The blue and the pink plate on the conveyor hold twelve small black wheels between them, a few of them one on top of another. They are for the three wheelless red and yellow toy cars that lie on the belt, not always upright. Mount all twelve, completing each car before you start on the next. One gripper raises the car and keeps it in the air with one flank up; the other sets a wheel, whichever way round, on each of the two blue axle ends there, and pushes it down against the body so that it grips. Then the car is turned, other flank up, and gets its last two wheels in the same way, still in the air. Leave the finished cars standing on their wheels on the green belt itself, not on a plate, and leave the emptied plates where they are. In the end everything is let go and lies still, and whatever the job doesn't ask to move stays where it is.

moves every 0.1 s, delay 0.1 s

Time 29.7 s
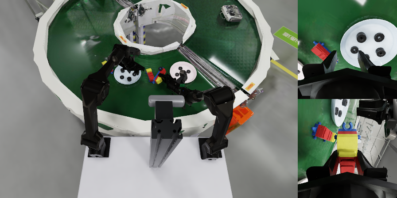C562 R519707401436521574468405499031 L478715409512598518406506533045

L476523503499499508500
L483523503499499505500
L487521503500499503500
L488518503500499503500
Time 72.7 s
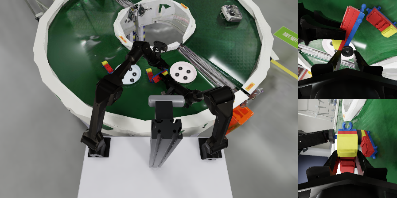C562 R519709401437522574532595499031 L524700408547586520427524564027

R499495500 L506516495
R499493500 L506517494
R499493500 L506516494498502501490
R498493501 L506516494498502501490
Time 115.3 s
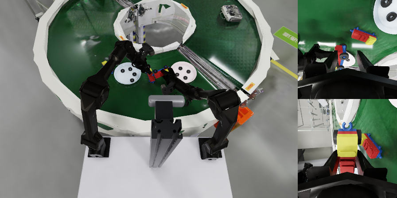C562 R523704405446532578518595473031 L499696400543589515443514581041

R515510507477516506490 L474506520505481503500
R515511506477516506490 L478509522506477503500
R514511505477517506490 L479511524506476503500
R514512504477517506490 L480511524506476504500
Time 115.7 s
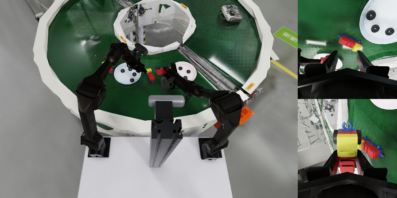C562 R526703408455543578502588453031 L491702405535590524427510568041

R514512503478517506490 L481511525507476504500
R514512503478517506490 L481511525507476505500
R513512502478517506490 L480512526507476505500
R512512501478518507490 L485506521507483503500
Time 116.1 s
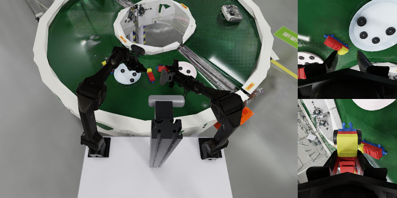C562 R529703410464553577483577438031 L486707410522591534412503548041

R512513500478518506490 L490502515506491502500
R512515500478518506490 L494498511506497501500
R512518499478518505490 L496496510505499501500
R512521498478518505490 L496495510505499501500
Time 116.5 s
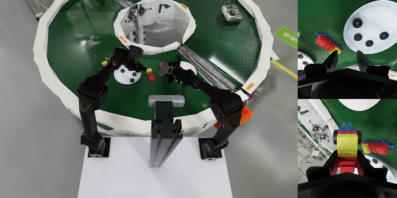C562 R530701413471562573462563432031 L485709412519591536409502542041

R512521497477519505490 L496495510505499501500
R511520496480520505490 L497495509505499501500
R511520496482521504490 L498496506504499501500
R512521498481519503490 L498497503
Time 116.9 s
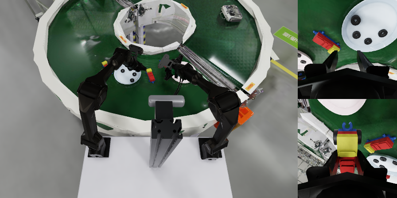C562 R531702414478570568440545434031 L484708414518590540409500541041

R515521502479516501490
R515522502478516501490
R515523501477518502490
R513524499477519502490
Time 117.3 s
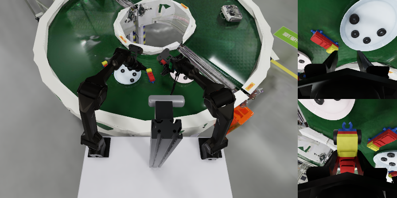C562 R531703418483578560426530440031 L484708414517590540409499541041

R511525497477520502490 L501498500
R509525495478520502490
R508525493478520502490
R507526492477520501490
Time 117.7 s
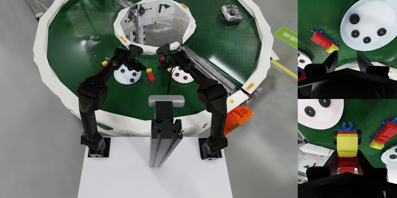C562 R529707421486586550412513454031 L484708414517590540409499541041

R506525490477521501490
R507524488477521501490
R508523487478521501490
R509529486481514498490
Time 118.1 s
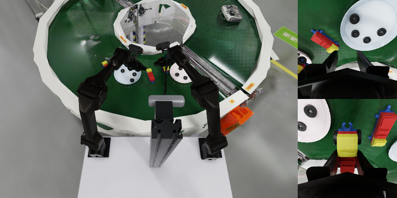C562 R526712424489591539404499474031 L484708414517590540409499541041

R511533485483508495490
R512532484485503493490
R514522483488502492490
R515512482490501493490
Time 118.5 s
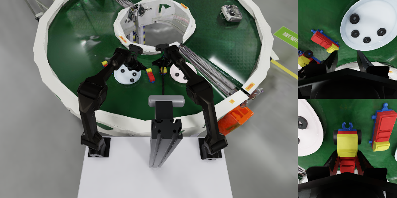C562 R525720425490594532402497481031 L484708414517590540409499541041

R514506482491500494490
R514504482492500494490
R515504482492500493490
R515505482491500493490
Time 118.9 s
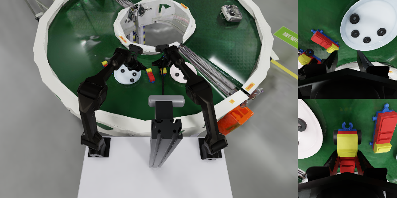C562 R525720425491594532402497481031 L484708414517590540409499541041

R514510483492500494490
R511513486494500495490
R508511490496500496490
R506509493497500497490
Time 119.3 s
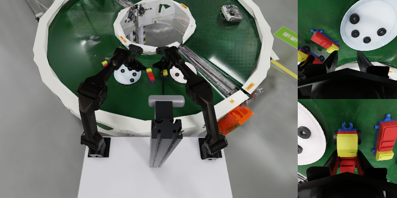C562 R527724421494596527402499482031 L484708414517590540409499541041

R505508494497500498490
R505510494497500498490
R505512494497500498490
R505513494497500498490
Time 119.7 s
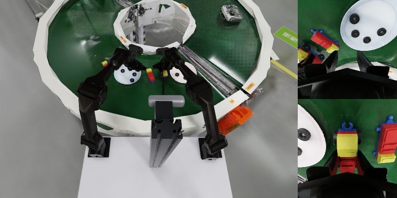C562 R527725422494596527402499481031 L484708414517590540409499541041

R505514493497500498490
R505512493497500498490
R505509493497500498490
R505506494497500498490
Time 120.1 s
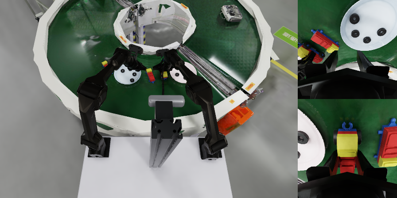C562 R528728421494596527402499481031 L484708414517590540409499541041

R505505494497500497490
R505504494497500497490
R505504493497500498490
R504504493497500498490
R504504494497500498490
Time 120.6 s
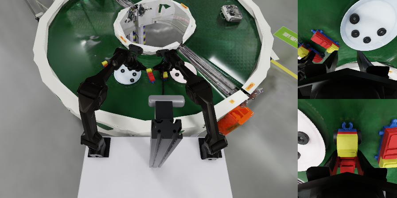C562 R528728421494596526402499481031 L484708414517590540409499541041

R503502496
R502501498
hold
hold
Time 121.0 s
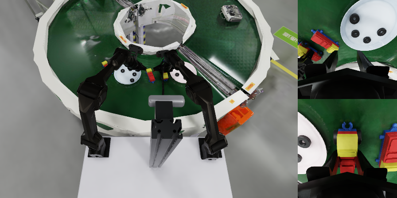C562 R529729420496597525402500481031 L484708414517590540409499541041

hold
R500500500500500500516 L486500499500497500500
R500500500500500500516 L474501498500494500500
R500500500500500500512 L461501497499491500500
L453502498499490500500
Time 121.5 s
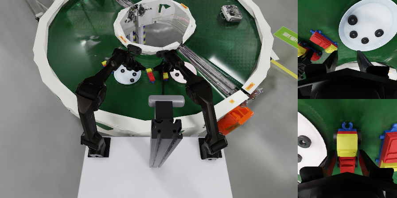C562 R529729420496597525402500481046 L479707413516590541407499537041

L455503498499490500500
R500490499 L456503497500490500500
R501480497 L455504497499490500500
R500478497 L465504497499493500500
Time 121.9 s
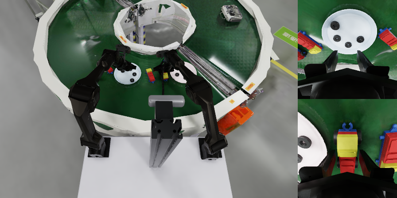C562 R529728419496597523402501481046 L465707413511590543403500526041

R496469497503499501508 L479505498499496500500
R493464496504499502508 L490504498
R482462495505497503505 L498504498
R472463494507495504500 L498505498
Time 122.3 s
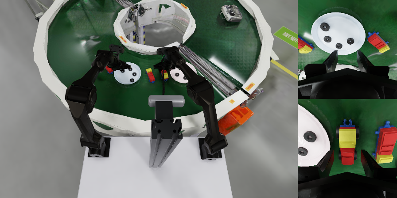C562 R527717418494596527402500480054 L459706413509589544402499522041

R463474493507493504500 L498505498
R459483493506493503500 L498505498
R462496495504494502500 L499504499
R468505497503495501500 L500503500
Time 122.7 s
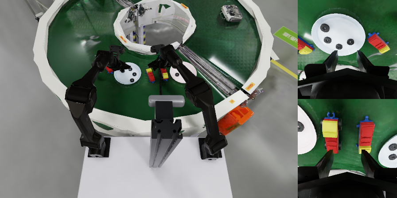C562 R516711416490594532404499473054 L459707413509590543403499523041

R476514497500496500500 L500502500
R483514500500497500500
R488512502500498500500
R491510502
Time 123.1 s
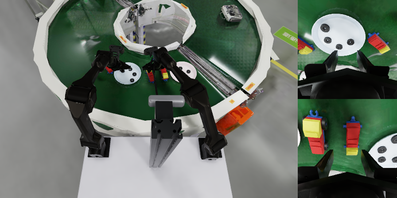C562 R509716415489595530405499469054 L459707413509590543403499522041

R492510501500499500500
R493509501
R493509502500500500500
R493508503
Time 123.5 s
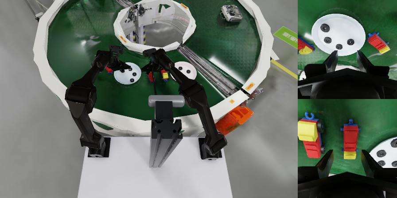C562 R508719414490595529405500468054 L459707413509590543403499522041

R493508503500500500500
R495505502
R496502501
R497500501
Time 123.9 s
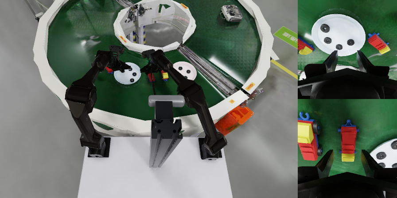C562 R507721414490595528405500468054 L459707413509590543403499522041

R497499501
R498500501
R498500501
R498500501
R498500501
hold
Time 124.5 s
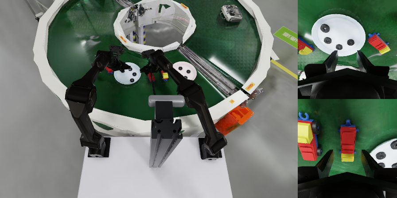C562 R507721415490595528405500469054 L459707413509590543403499522041

hold
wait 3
R500508502
R499514503500501499500
R500518503
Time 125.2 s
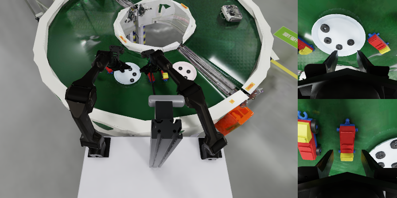C562 R507723415491595529405500469054 L459707413509590543403499522041

R501519502
R499514503
R499512502
R500511502
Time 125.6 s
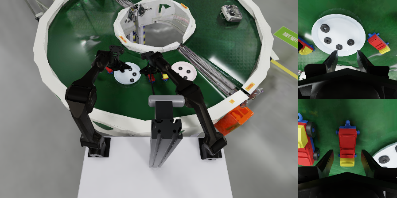C562 R506727416491595528405501469054 L459707413509590543403499522041

R499509502
R499509502
R500508502
R500505502
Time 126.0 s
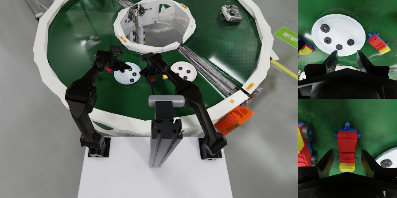C562 R506730417492596528405501469054 L459707413509590543403499522041

hold
hold
hold
hold
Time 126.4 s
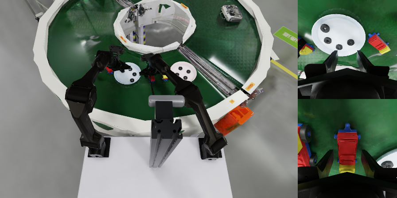C562 R506731417491596528405501469054 L459707413509590543403499522041

hold
R500499500500500500461
R501499500500500500461
R501499500499500500475
R500500500499500500485
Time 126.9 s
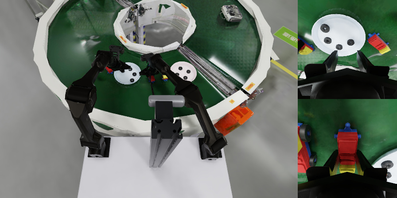C562 R506731417491595529405501469031 L459707413509590543403499522041

R501499500500500500485
R501500499499500500485
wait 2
R501485499501500501490
R501471498502500502490
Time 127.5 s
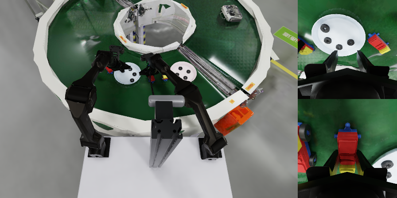C562 R506731417492596528405501469031 L459707413509590543403499522041

R503464494505503505490
R504463491507507508490
R503472491511511512490 L506504510498501501500
R501480493513513515490 L513509520496502501500
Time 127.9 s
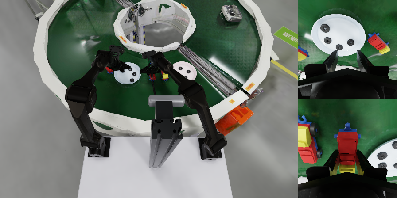C562 R508720413488593534403496475031 L459708414509590543403500522041

R498486495514511516490 L518512528493502502500
R496489496513509517490 L522513530492503502500
R494490497512507515490 L521511527493503502500
R495489496511506517490 L519513526493503503500
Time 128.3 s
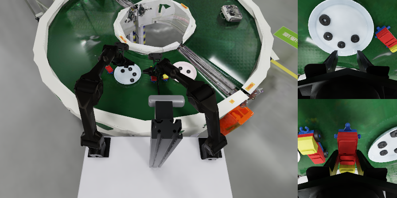C562 R510718410480586546402484488031 L466714425510593536403500525041

R495488494512506519490 L519514526492504503500
R493490496510504516490 L514508517494503503500
R493489497510504518490 L508511507494502503500
R493489496510504521490 L505514502495501502500
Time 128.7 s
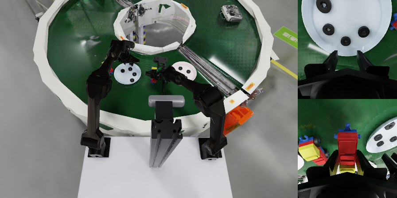C562 R511716407472578555405470493031 L471722432509596528404501528041

R495488494510505525490 L502507500497501502500
R496487495510505527490 L501499497
R497486496509505528490 L500491496
R496485496507504529490 L501486497
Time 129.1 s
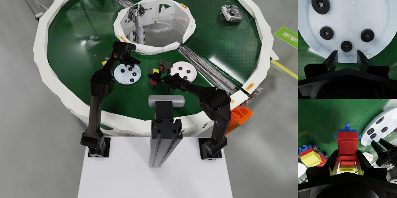C562 R512715403459566563414449497031 L472727433508597525404501528041

R495484495506503529490 L501486497
R494483494505502529490 L501486497
R494483493505501530490 L500495497
R495484494504501529490 L499502498
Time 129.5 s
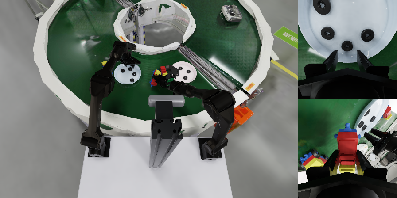C562 R512713400447551568430428500031 L472726432507597525404500529041

R494485497504500523490 L499505499
R494486498503500520490 L499510500
R495488498503499518490 L500510501
R496491498502499517490 L500510501
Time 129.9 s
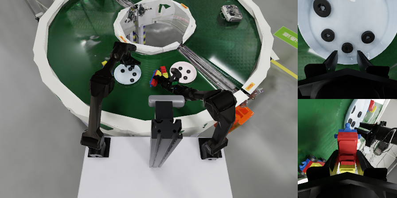C562 R512710398440539569446416500031 L472728432507597525404500528041

R496492498502499516490 L499510501
R496495499502499513490 L500508501
R496495498501499515490 L500505502
R497494497500499518490 L500502501
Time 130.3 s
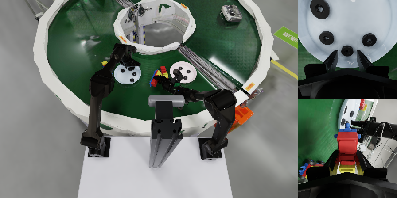C562 R512709396436533569455410501031 L472730432507597525404500528041

R498493496500499520490 L500502501
R498494498501499515490 L499502501
R497494500502499510490 L499502501
R497495501502500507490 L500502501
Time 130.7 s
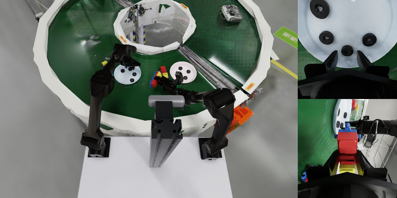C562 R512708395432526569467406503031 L472730432507596525404500528041

R497496501502500506490
R497496502503500506490
R497496502503499506490
R497495502503500505490
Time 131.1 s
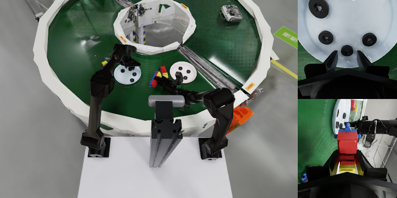C562 R512708395431524568469405502031 L472730432507596526404499528041

R499495502502500504490
R499495501
R500497501
hold
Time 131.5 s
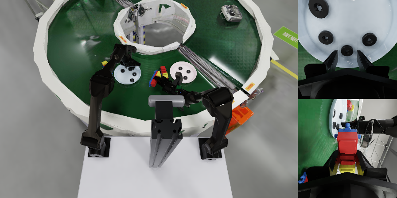C562 R511707395430521569472404500031 L472730432507596526404499528041

hold
hold
L500501500499500500474
L500500500499500500474
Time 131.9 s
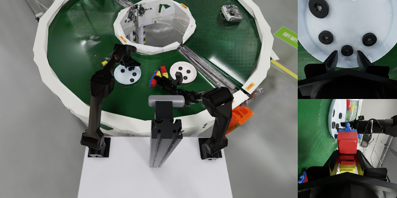C562 R511707395430521569472404500031 L472730432507596526404499528029

L500500500500500500487
L500500499500500500490
L499500499499500500490
L499500499500500500490
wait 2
L500487499
L501473499
L508460492501500497490
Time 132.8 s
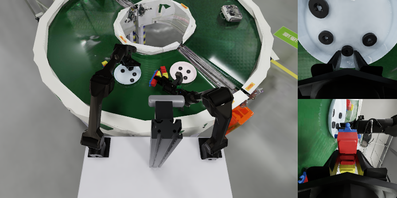C562 R512707395430521569472404500031 L472729432507597525404500529027

L516452486502500494490
L529450476502501490490
L540452466500502487490
L546456460499503485490
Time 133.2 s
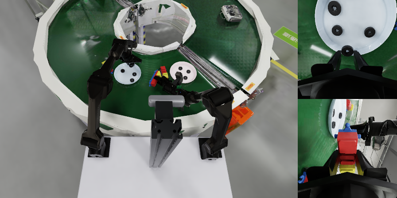C562 R512707395430521569472404500031 L478714426514595527405505530027

L549457458499503484490
L550458459499503483490
L552459461499503482490
L549471470499502487490
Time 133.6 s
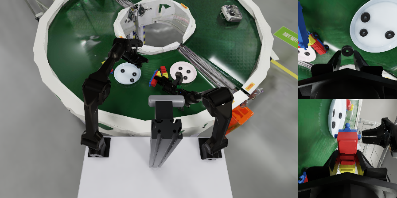C562 R512707395430521569472404500031 L492699413529592526408520533027

L542483480499500491490
L535493487499499495490
L529497492499499496490
L520497497500499497490
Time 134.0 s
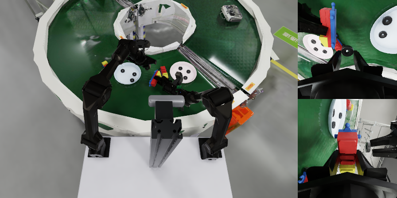C562 R512707395430521569472404500031 L503695405534591524409525534027

L516500500
L514502502
L514503503
L514505504
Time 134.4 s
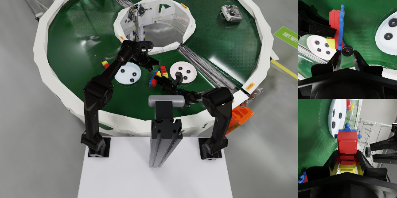C562 R512707395430521569472404500031 L506695404534591524409525534027

L513507504
L513508504
L513508503
L511507503
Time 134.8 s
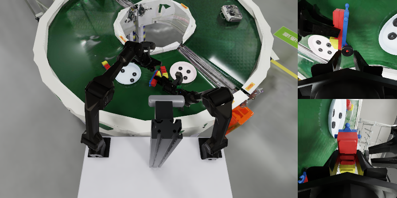C562 R512707395430521569472404500031 L509696404534591525409525534027

L508506503
L506505504
L505505504
L505505504
L505505504
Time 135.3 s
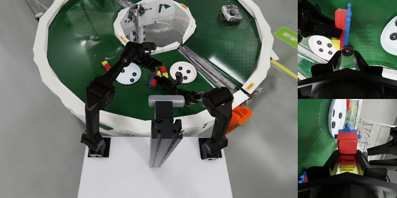C562 R512707395430521569472404500031 L510697404534591525409525534027

L504504503
L503502501
L503500500
L502499500
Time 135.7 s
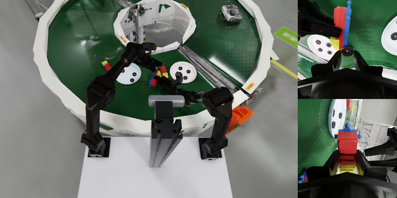C562 R512707395430521569472404500031 L510698405535590525409525533027

L502499500
hold
hold
hold
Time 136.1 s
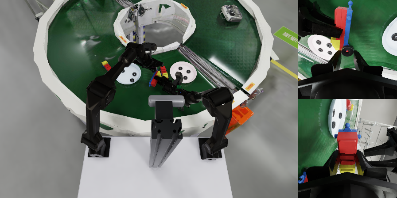C562 R512707395430521569472404500031 L510698404535590525409526533027

hold
L502499499
L504500499
L504501499
L502502500
L501503500
L500504500
